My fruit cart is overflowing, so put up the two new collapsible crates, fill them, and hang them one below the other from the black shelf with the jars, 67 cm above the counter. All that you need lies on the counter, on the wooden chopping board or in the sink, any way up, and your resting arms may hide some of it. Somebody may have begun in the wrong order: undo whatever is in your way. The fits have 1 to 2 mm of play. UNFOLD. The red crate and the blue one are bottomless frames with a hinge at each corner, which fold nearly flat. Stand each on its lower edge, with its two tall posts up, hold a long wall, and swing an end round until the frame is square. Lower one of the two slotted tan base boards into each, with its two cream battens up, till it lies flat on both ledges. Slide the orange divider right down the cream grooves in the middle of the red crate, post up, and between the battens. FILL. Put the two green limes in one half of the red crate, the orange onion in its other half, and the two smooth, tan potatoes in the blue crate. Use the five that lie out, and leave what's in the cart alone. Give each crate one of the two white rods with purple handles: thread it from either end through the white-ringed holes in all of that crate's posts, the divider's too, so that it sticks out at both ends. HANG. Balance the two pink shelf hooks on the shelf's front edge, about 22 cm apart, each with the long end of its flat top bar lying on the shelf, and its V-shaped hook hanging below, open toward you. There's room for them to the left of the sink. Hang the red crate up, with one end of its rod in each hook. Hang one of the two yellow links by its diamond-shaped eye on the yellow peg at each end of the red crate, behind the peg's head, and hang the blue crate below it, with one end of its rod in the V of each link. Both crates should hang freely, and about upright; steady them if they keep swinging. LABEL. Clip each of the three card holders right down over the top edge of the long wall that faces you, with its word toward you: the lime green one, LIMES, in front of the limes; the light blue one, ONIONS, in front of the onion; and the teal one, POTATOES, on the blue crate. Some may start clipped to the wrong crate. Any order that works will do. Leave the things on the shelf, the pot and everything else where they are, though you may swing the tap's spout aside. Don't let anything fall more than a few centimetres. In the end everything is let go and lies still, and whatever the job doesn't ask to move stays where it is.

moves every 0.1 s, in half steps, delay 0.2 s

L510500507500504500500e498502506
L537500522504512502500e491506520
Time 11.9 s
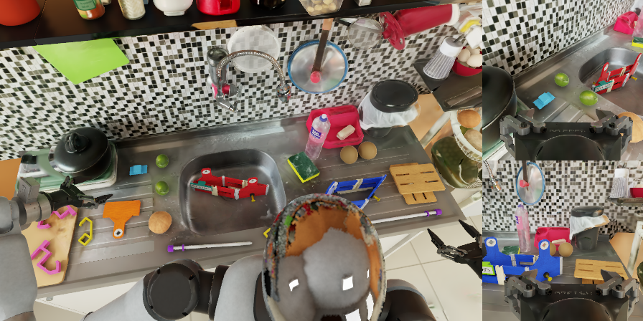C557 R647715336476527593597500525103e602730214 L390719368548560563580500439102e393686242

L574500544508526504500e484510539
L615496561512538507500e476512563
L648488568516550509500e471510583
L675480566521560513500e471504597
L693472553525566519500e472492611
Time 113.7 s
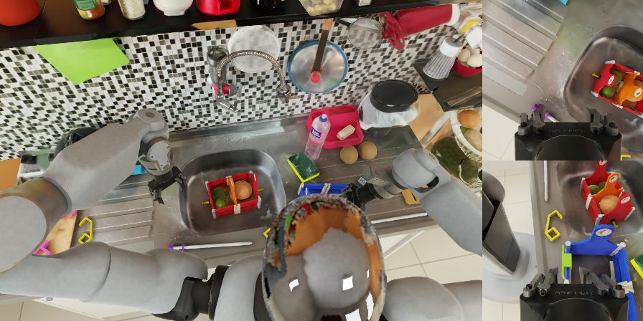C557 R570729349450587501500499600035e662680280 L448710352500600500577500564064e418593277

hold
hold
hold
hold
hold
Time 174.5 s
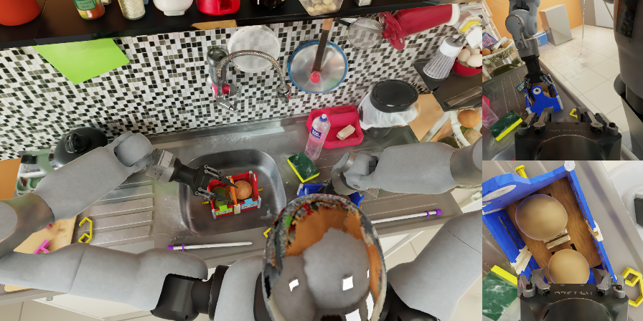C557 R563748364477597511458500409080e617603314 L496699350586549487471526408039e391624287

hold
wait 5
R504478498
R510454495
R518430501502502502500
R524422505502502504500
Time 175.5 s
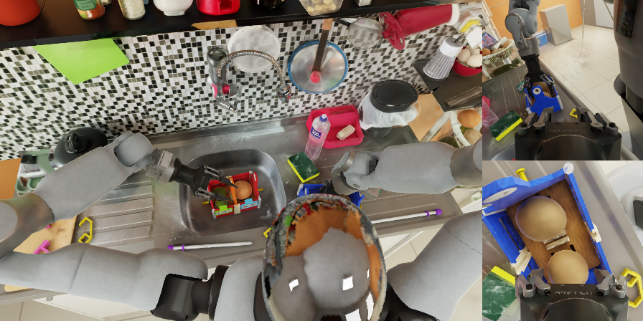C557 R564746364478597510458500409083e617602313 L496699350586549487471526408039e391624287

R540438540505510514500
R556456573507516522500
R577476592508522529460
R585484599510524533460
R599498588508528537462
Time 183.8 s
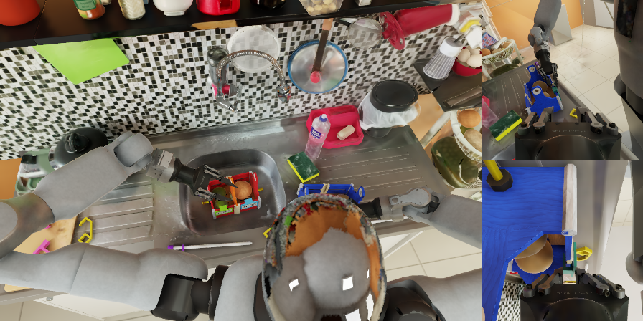C557 R563741349413549504497503400019e660643285 L496699350586549487471526408039e392623286

R504478500500500500513 L392516498490478528500
R504448498e511506451 L374520497488474531500e546438430
R518426501498506500500e517514415 L362520502488470533500e548444435
R532416504498512502500 L362520500490470533500
R556438507494526500500 L360520500490470535500
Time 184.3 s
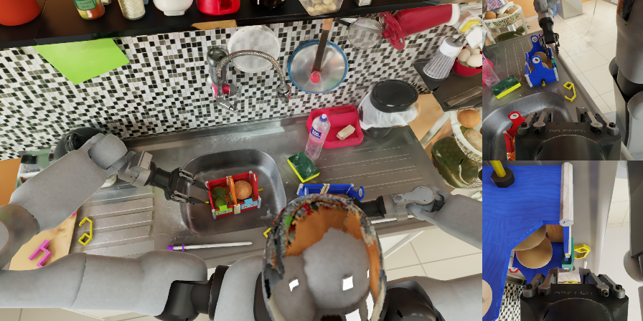C557 R565736348414551504496501400034e661646278 L473703349576565496483514402039e399611274

R538466506492528502500 L416510499493482520500
R518472503490528507500 L418510499493482520500
R526472505492528506500e476360495 L444510499495488514500
R555480511488554499496e452238505 L416510499495482522500
R580490502476578497500e428150506 L388518496490476528500
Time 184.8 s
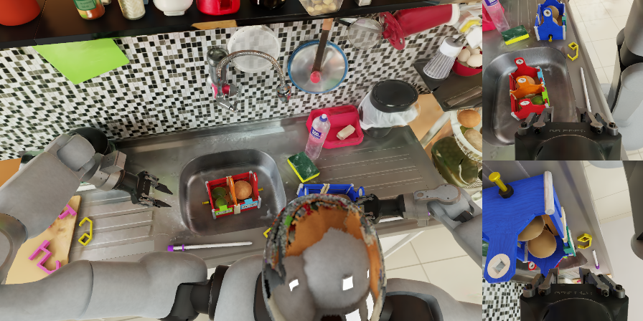C557 R575727349416552514477490403034e663666252 L447706349560580504500505400039e409602267

R602502502464598494500e407086517 L388514500490476528500
R618512497455612489500e390042534 L416512499493482520500
R625522491447618487500e378014561 L456506500497490510500
R625532483439620485500e371006593 L484502501
R612542474437614484500e371016629 Le508492508
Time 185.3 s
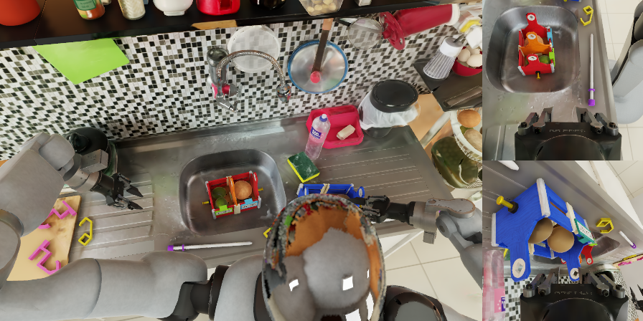C557 R583723354425550543440477423031e658671235 L425710348543590507516500401039e414597267

R584540469445598489500e379042665 Le510492509
R564534474452590493500e389068692
R557528483456586496500e398086711
R555526489458586498500e407096729
R553526491458588498500e412100743
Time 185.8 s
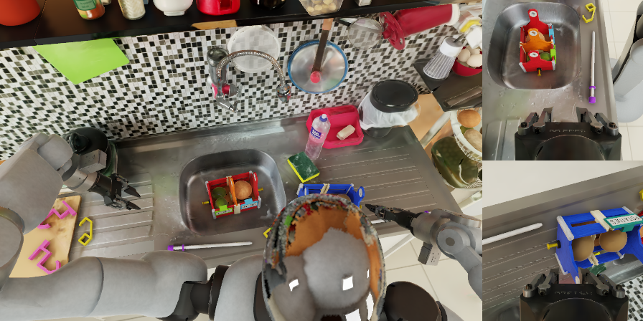C557 R605729355472573562407464500031e653658225 L424710348542590507517500401039e415596268

R552528493458586500500e408100753
R550526495458584500500e396094755
R554522507464578500500e376080741
R555520517472570500500e354062716
R585524515468578498500e342054705
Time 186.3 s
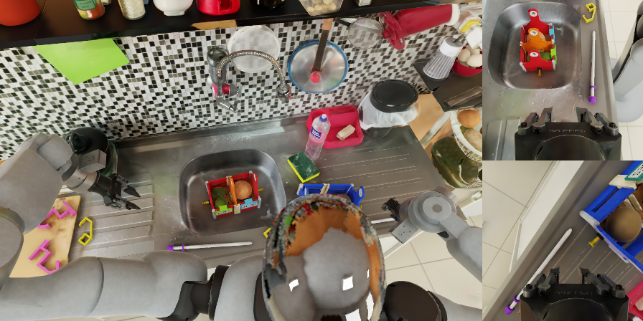C557 R620736353512591539433478571031e663663251 L424710348542590507517500401039e416596268

R617524513462592494500e334064715
R646516510467584488500e333086689
R678504508473578480500e337130653
R688484505483566475500e346190606
R690462505496558470500e371272553 Le506494506
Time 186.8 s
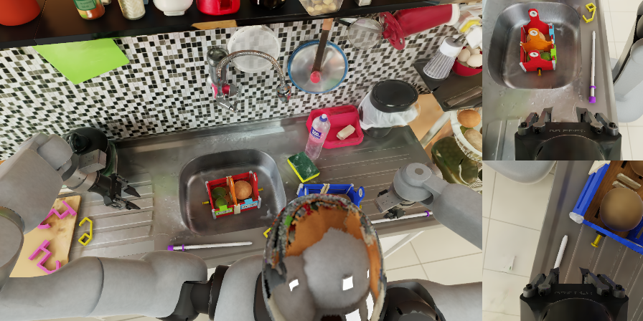C557 R619746355511598513460492591031e661647276 L424710348542590507517500401039e416596268

R650450510505540474500e415370513 Le506494506
R566470506505512486500
R504496498
R500498500
hold
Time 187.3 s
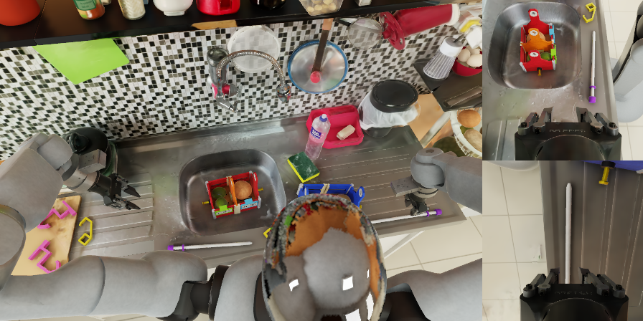C557 R642743355525597504485500599031e644613288 L424710348542590507517500401039e416595269

hold
R506522502
R510548503
R512562499
R514560499
R512546501
R508536500
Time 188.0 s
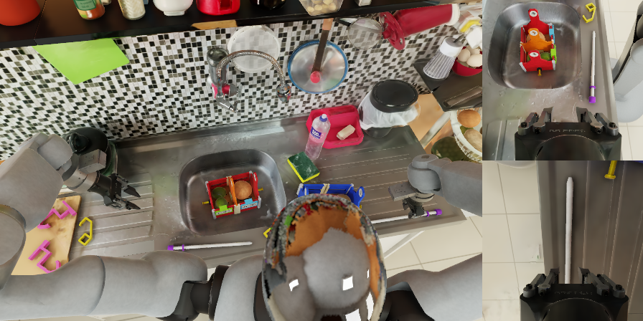C557 R644751356526597505485499599031e645616292 L424710348542590507517500401039e416595269

R504520502500500500469
R500508502500500500469
R500500504500500500480
R500500502500500500492
R500500500500500500492
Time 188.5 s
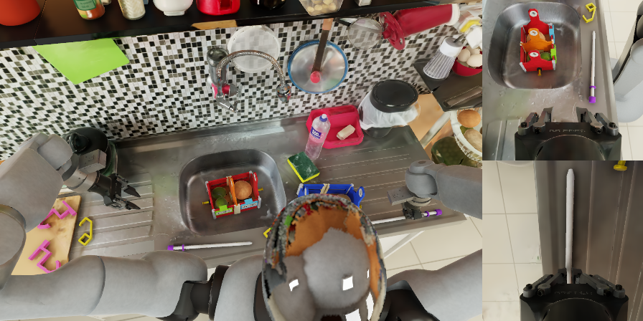C557 R646757356526597504485500599009e646619295 L424710348542590507517500401039e416595269

R498500500500500502492
hold
hold
hold
hold
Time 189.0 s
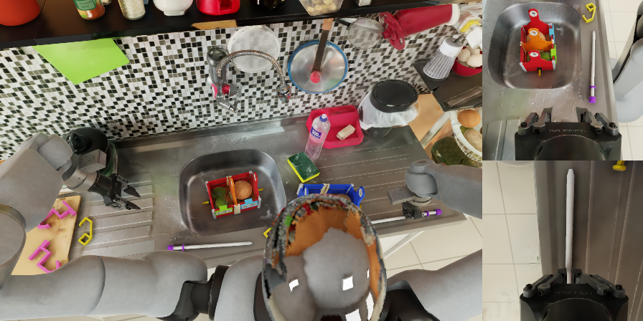C557 R646757356525597504485500599009e646619294 L424710348542590507517500401039e416595269

R500474500
R500450500
R494416504500492498491
R486396501498486496491
R470382506496472496491
R456380506492460496491
R441380509494452496491
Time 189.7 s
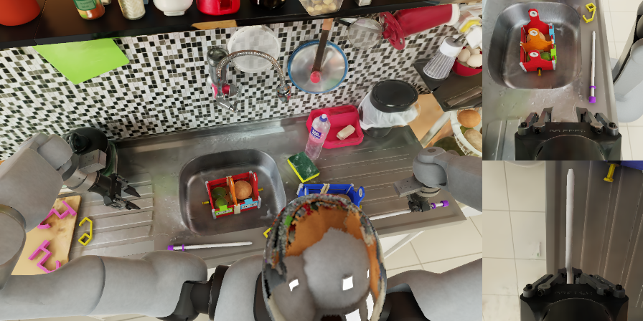C557 R643739356525597504477502597009e643611286 L424710348542590507517500401039e416595269

R431384512496450498491
R419392511498446500491
R411396513500444502491
R403406513502442504491
R399414514506440504491
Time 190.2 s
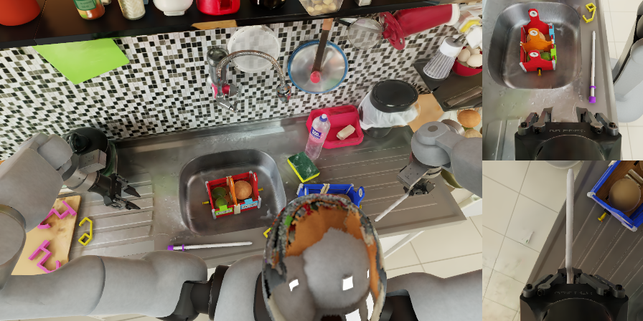C557 R626712357523597509438507578009e636601275 L424710348542590507517500401039e416595269

R389424514512436507491
R383432515516436509491
R377446515520434509491
R373456515522432509491 Le508494506
R367472511526432509491 Le508494506
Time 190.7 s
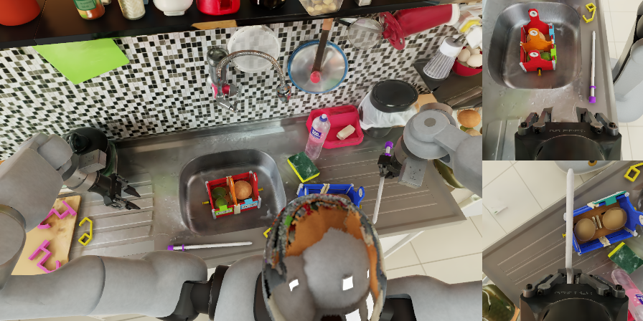C557 R599692361508596526405499533009e636601266 L424710348542590507517500401039e417595269

R365482512528432508491e551556525
R361496508530432506491e546556543 L523486511504508500500
R361504508532432506491 L547472523510514501500
R362518504532434504491 L578456534516522499500
R364526504530436502491 L594448541520526499500
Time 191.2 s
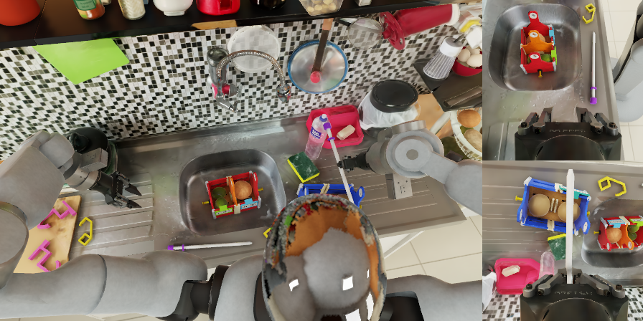C557 R566685367480586548405494471009e646611271 L426708350542590508514502401039e418594269

R366536502530438500491e488502579 L602444546520528499500
R368542505532440498491e471488587 L602444544520528499500
R374556501528444494491 L600444544520528499500
R374562501527446491491 L600446544520528499500
R378568503527450491491 L598448544520528499500
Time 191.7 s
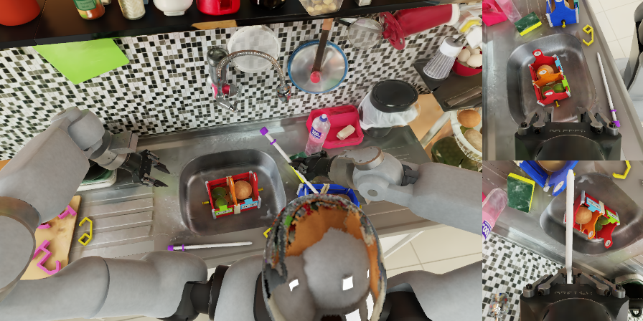C557 R532690371452569554435512425009e645615289 L449695361545588514492519402039e420593267

R386572506524456493491 L596448541520528499500
R412564503516468493491 L574458534516522499500
R438554505510478495491 L555468525512516501500e497498520
R468528504506488496491 L529484514504508500500
R492516500 L512496505
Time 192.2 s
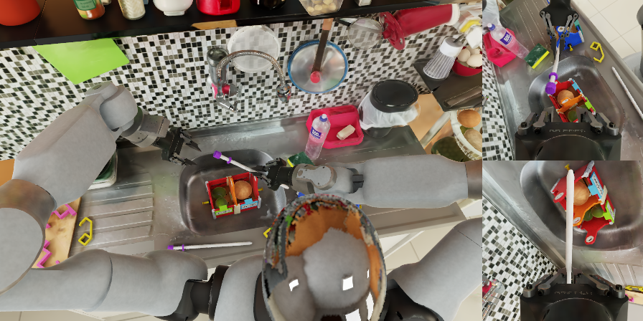C557 R505704373436561547468535412009e630615315 L471682371549585518472535410039e421592271

hold
hold
hold
L510518505
L517532511
L514528505
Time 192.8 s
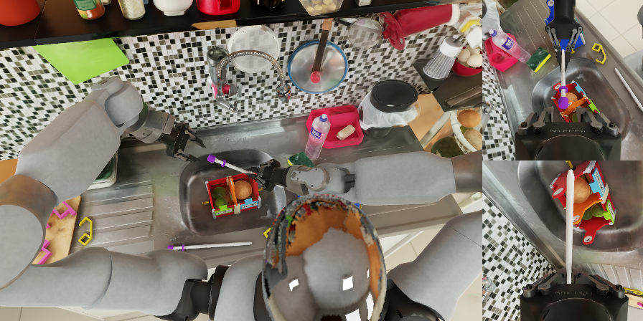C557 R502707373435561546471536412009e627616319 L473681373549585518471536412039e420592273

L514522501
L514522503
L514524499
L508514498
L506510498
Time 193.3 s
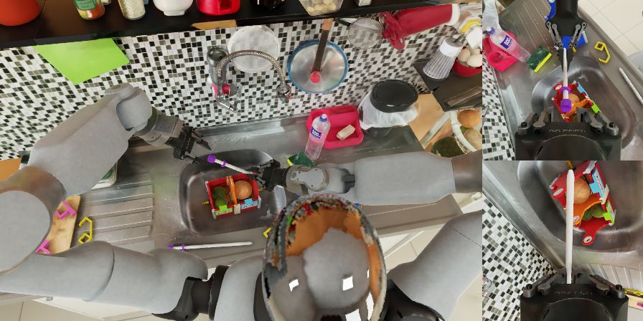C557 R502707373435561546471536411009e626615319 L476687374549585518471536411039e421591277

L508512500
L508514500
L508512498
L508512500
L508512500
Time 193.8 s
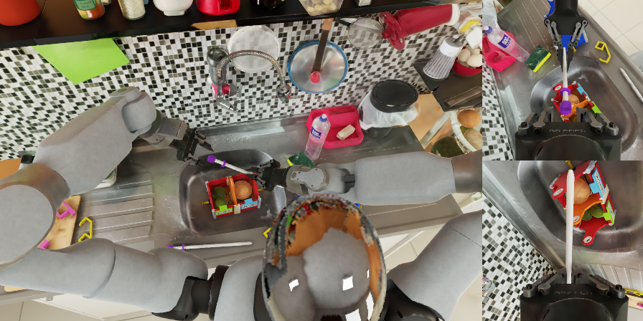C557 R502707373435561546471536411010e626615319 L478690375549585518471536411039e421591279

L504510498
L502504498500502500470
L502502498500502500470
L502502498500502500479
L502500498500502500490
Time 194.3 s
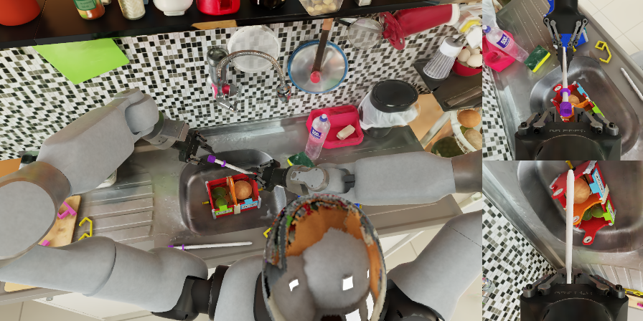C557 R502707373435561546471536412009e626615319 L479692375549585518470536412025e421591281

L502500498500500500490
L502500498500500500490
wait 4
R500498500500500500514
R500498500500500500512
R500498502500500502510
hold
hold
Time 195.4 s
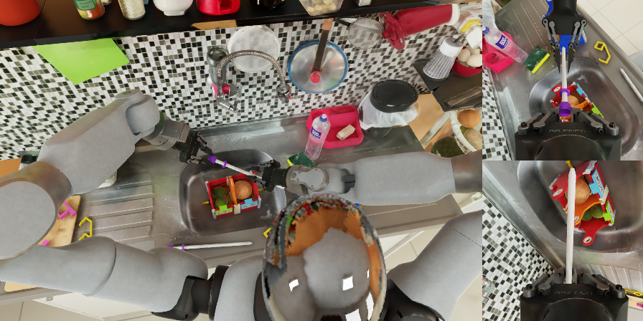C557 R502707373435561546471536411019e627615319 L479692375550585518470536412020e421591281

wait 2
R517486489
R533470476
R558454465498506500500 L500528494489496487490
R574446462496510502500 L505556486479492475490
R600454474488530507500 L505594474466486460490
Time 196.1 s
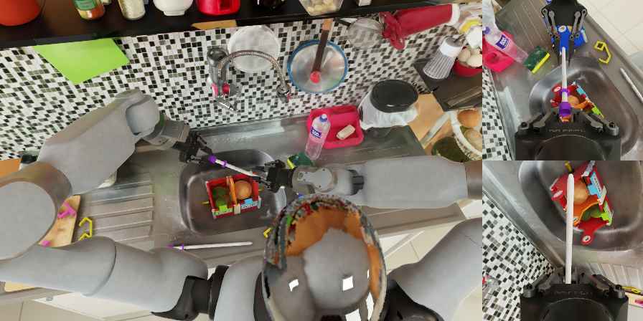C557 R507703370435561546470535411020e632616312 L479692375551584517471535411020e419593282

R621470489479550511500 L510610468461482452490
R628482495475560513500 L506618466457482451490
R630484501473564515500 L506612468459482454490
R632488503473564515500 L503588476468486464490
R634490506473566515500e525526407 L501566482477490475490e441604519
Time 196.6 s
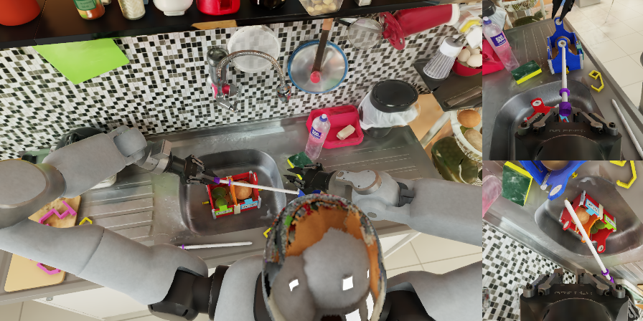C557 R536696366451566557436516425020e650620285 L482716368578563502492513401020e403609298

R634492506473566515500e515518419 L500530496491494487490e462566498
R638492510475566513500 L500510500496498496490
R638496510473568515500
R636500510473568515500
R638502512473568515500
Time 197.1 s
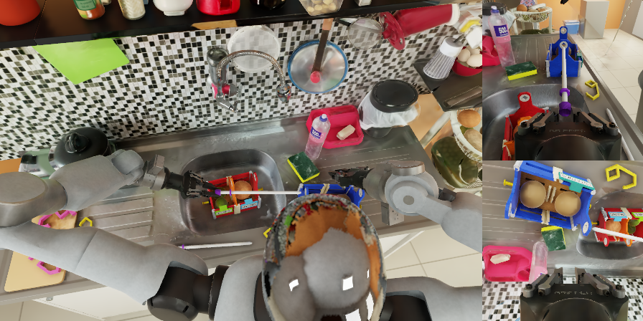C557 R570696366477577559404491475020e656627266 L482727365586550500499500400020e393627303

R638508510471568514500 Le490512491
R640512510471568514500 Le491514489
R640514508471568512500
R640518508471568512500
R638522508471566512500
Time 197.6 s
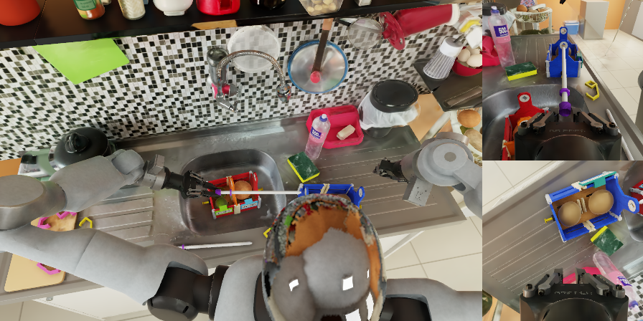C557 R604699367498590543410480538020e656627261 L482727365587550500499500400020e392628302

R640526506471568514500e474450531
R640528506471568512500e467442544
R644526506471568510500
R640530504469566512500
R614524504475554509500e472472575
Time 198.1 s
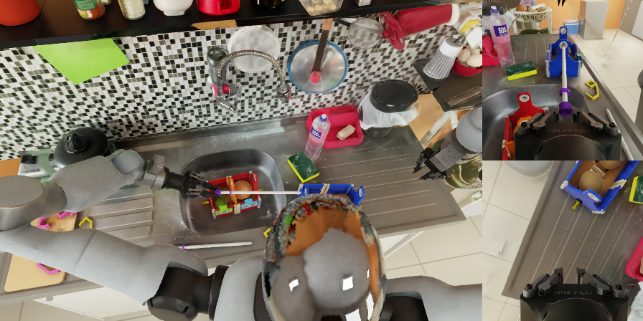C557 R637705368503599517450487586020e651618269 L482727365587550499499500400020e392628302

R588518505482540505500e468472566
R548506503492520502500
R522502499498506498500 Le494508494
Le494508494
hold
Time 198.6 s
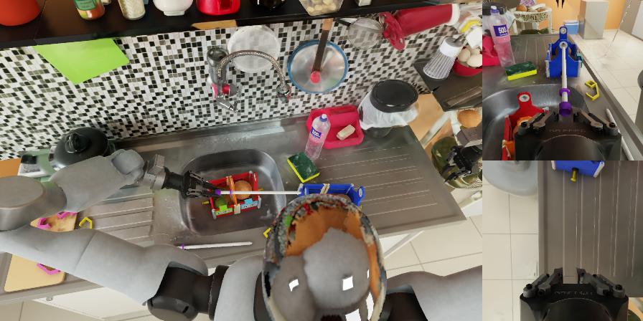C557 R658710368499600500483499599020e646614282 L482727365587550499499500400020e391629302

hold
hold
L510498501
L520494501
L530494498
L534498496
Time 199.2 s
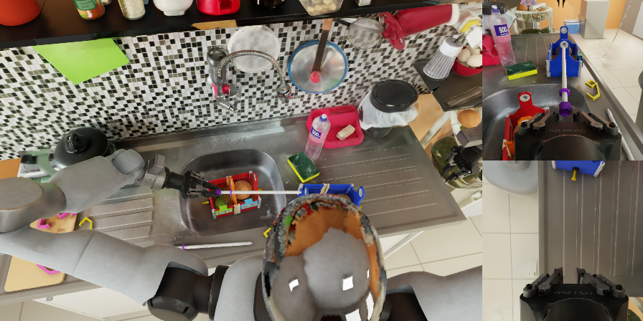C557 R658710368500600501483499599020e646614282 L483727366586550500500500400020e391630302

L536500496
L536498496
L530498498
L524498497
L514498497
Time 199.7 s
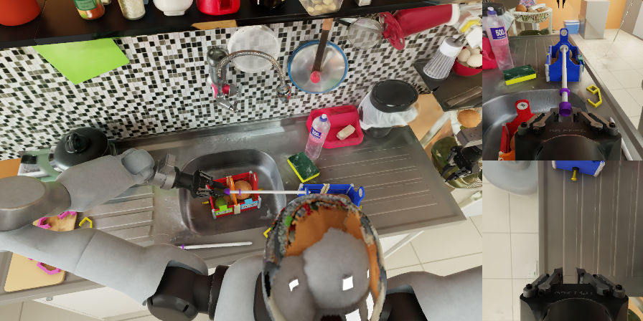C557 R658710368500600501483499599020e646614282 L490726365586550500500500400020e391631303

L506498496
L504500498
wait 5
L520498501
L538498500
L554498499
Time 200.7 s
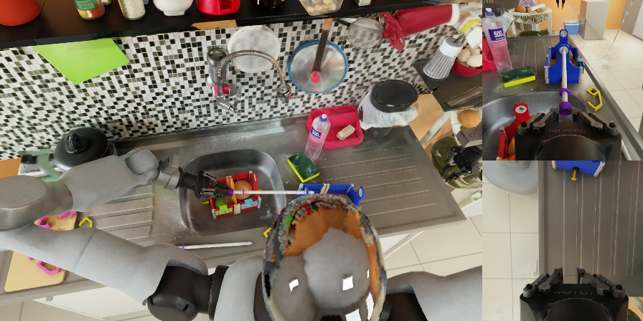C557 R658710368500600501483499599020e646614282 L493726365586550500499500400020e391632305

L562498497
L566498498
L566500496
L564500496
L564500496
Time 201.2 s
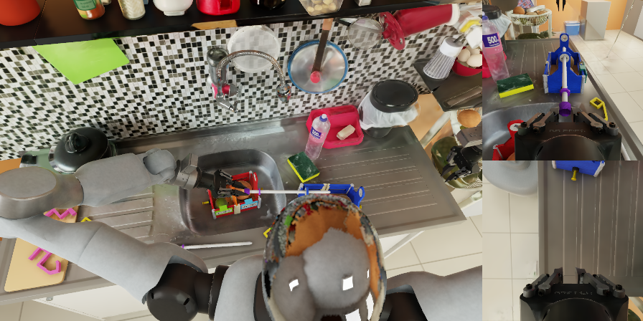C557 R658710368500600501483499599020e646614282 L507726366587550500500500400020e393633312

L566500496
L566500496
L538502496
L512502497
hold
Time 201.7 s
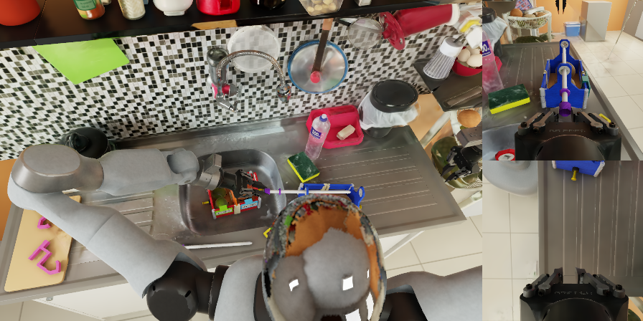C557 R658710368500600501483499599020e646614282 L523726365587550500500500400020e400630323

hold
L512502501
L524504503500502500490
L534502502
L540502500
L544500498
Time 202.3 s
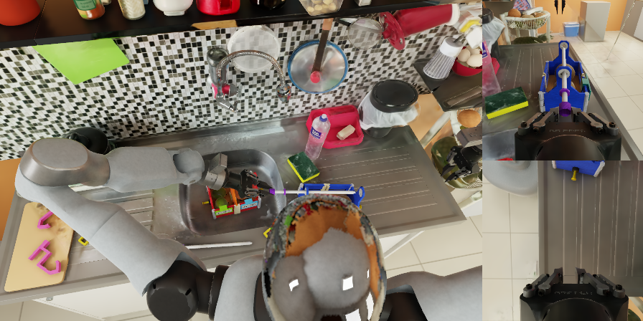C557 R658710368500600501483499599020e646614282 L527726365587550499499500400020e404629327

L548500499
L550500497
L552500497
L540500498
L528502500
